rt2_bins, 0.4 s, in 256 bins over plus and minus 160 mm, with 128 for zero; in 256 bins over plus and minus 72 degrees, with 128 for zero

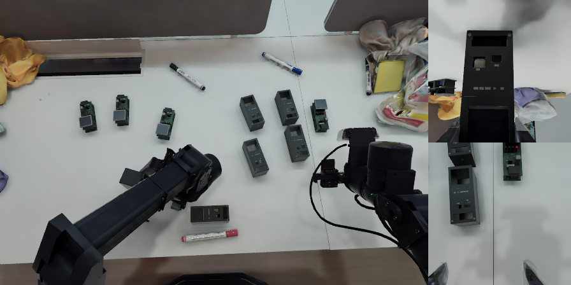R 344 -300 141, 57 0 -82, 1 -100 0, 57. L 333 174 83, 26 72 -64, -94 33 0, 39. Camera 158 -3 756, 38 -2 -93, -3 -100 1

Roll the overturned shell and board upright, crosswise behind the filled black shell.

0 128 128 128 128 128 128 89 126 118 144 120 126 122 255
